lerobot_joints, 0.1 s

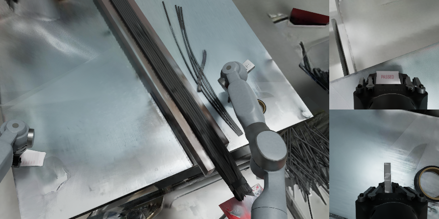R joints -171 -78 117 18 148 -22 62, 749 -354 11, 24 -31 -92, -79 -61 0, 17. L joints 164 19 -101 -78 -166 -18 -70, 457 601 17, 0 39 -92, 100 0 0, 55. Camera 111 4 1197, 43 -1 -90, -3 -100 0
{"right_j1.pos": -170.5, "right_j2.pos": -78.3, "right_j3.pos": 117.2, "right_j4.pos": 18.5, "right_j5.pos": 147.5, "right_j6.pos": -22.3, "right_j7.pos": 62.0, "right_grip.pos": 17, "left_j1.pos": 164.4, "left_j2.pos": 19.2, "left_j3.pos": -101.0, "left_j4.pos": -78.1, "left_j5.pos": -165.6, "left_j6.pos": -17.8, "left_j7.pos": -69.6, "left_grip.pos": 54}

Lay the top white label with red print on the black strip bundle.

{"right_j1.pos": -170.5, "right_j2.pos": -78.3, "right_j3.pos": 117.2, "right_j4.pos": 18.5, "right_j5.pos": 147.5, "right_j6.pos": -22.3, "right_j7.pos": 62.0, "right_grip.pos": 13, "left_j1.pos": 164.4, "left_j2.pos": 19.2, "left_j3.pos": -101.0, "left_j4.pos": -78.0, "left_j5.pos": -165.7, "left_j6.pos": -17.7, "left_j7.pos": -69.5, "left_grip.pos": 65}
